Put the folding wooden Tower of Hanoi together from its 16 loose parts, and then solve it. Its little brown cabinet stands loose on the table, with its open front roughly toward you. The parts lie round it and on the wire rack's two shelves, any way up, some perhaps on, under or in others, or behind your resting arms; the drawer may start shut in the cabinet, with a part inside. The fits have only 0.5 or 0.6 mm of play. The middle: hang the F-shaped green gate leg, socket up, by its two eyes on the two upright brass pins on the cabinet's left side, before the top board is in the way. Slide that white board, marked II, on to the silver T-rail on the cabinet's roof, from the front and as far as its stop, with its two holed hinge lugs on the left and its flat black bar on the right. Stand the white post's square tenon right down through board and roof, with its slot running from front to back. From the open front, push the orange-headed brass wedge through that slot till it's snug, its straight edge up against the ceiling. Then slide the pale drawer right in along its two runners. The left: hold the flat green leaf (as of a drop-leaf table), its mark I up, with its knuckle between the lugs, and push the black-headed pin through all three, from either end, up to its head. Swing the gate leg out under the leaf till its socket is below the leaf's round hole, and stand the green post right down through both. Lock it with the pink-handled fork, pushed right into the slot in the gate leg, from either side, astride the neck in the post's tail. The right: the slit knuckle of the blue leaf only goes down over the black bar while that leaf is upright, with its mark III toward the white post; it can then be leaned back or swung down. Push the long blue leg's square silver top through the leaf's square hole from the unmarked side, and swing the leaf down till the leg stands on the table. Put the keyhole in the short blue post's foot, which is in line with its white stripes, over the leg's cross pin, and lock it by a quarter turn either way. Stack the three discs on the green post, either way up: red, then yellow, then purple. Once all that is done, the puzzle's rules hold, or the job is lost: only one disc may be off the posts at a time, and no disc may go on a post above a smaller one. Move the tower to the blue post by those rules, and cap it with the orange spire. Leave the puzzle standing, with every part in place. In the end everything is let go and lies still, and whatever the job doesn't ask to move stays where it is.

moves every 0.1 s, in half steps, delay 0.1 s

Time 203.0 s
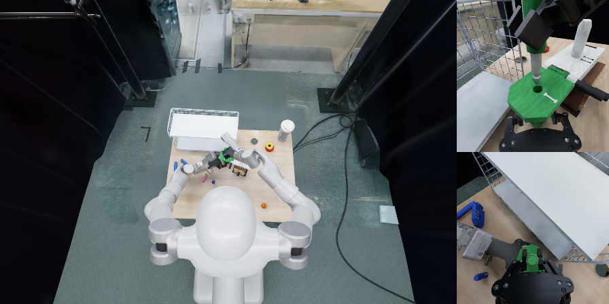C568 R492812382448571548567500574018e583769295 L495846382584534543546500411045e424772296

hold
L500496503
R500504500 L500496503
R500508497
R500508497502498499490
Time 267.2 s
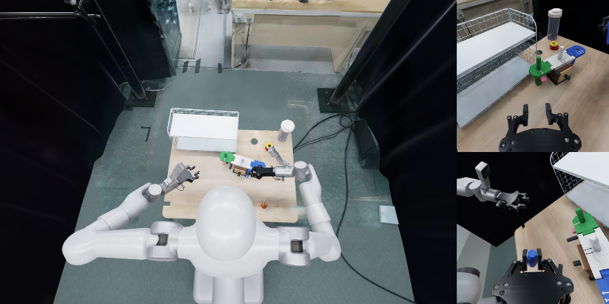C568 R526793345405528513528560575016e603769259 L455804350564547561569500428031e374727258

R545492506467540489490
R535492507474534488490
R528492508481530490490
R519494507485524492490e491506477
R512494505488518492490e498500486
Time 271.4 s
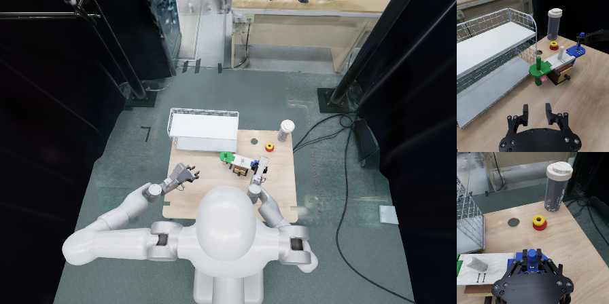C568 R545817367524550584596502472016e579783249 L455804350564547561569500428031e374727258

R500512494
R500510500e489502491
R500510500e487504490
R500512497
R500510497
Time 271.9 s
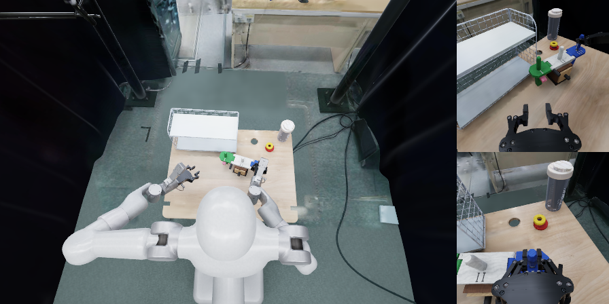C568 R545819366523549584596502472016e579783247 L455804350564547561569500428031e374727258

R500510500
R500510500
R500510500
R500508500
R497504500
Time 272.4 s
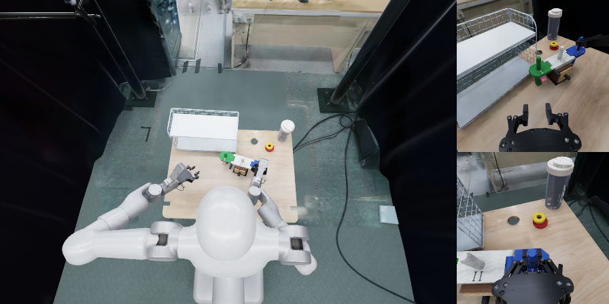C568 R545821366524550584596502472016e579783247 L455804350564547561569500428031e374727258

hold
hold
hold
R500500500502492499490
R500500500502484499490
R502500499500470500490
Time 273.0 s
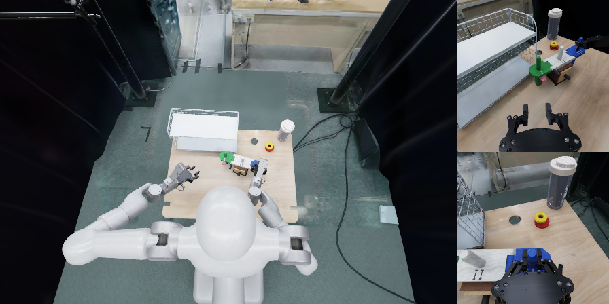C568 R545821366519549585597502477016e583781247 L455804350564547561569500428031e374727258

R500500500500460500490
R503500497500450497490
R503500497500442497490
R506498498500434497490
R507498499500430497490e582426522
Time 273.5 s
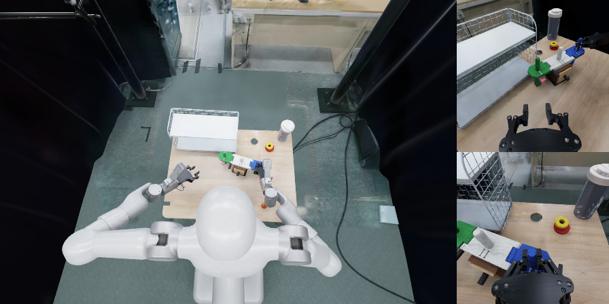C568 R542821366476549584597503525017e602769249 L455804350564547561569500428031e374727258

R511498501500430494490e561438532
R511498501502432496490
R511498504502432496490
R511498507502430496490
R511496509502438499490
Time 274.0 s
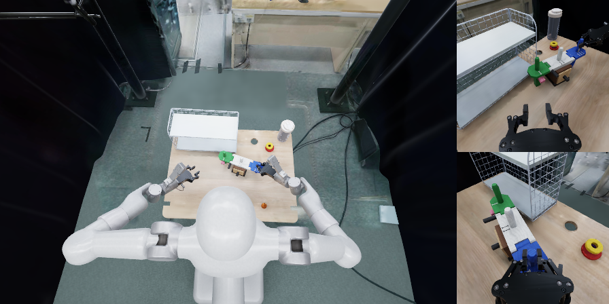C568 R541821364430549552560502580017e613758260 L455804350564547561569500428031e374727258

R510496512502444499490
R505498512502454499490
R505496515502462499490
R502496509502472499490
R502498509502480499490
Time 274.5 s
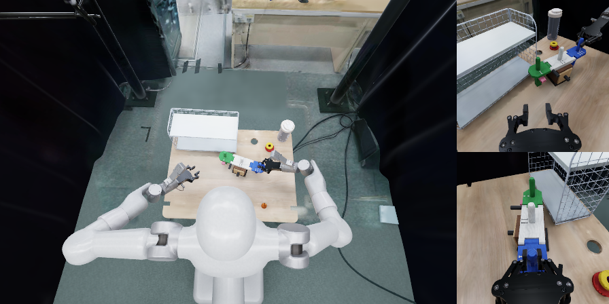C568 R542821364415549520524502597017e609759275 L455804350564547561569500428031e374727258

R501498507502490499490
R501498507
R501498504
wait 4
R500498500500500500518
R500498500500500500518
